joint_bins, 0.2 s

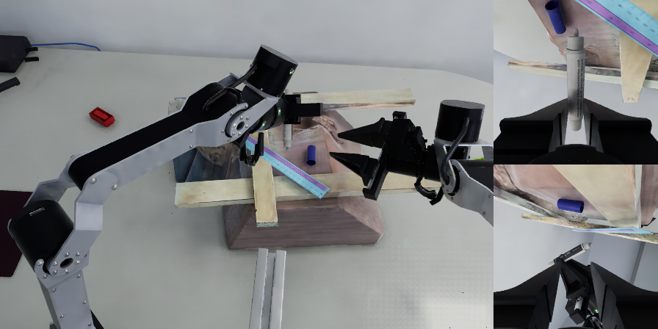R joints 6 81 55 -5 -54 -42, 352 -113 257, 41 86 -31, -91 35 -23, 38. L joints -40 104 95 -29 -13 -32, 418 -16 276, 73 -33 -59, 19 94 -30, 15. Camera -113 4 777, 61 6 -79, 10 -99 0

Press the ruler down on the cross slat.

124 108 104 155 140 163 126 129 151 163 92 130 112 0
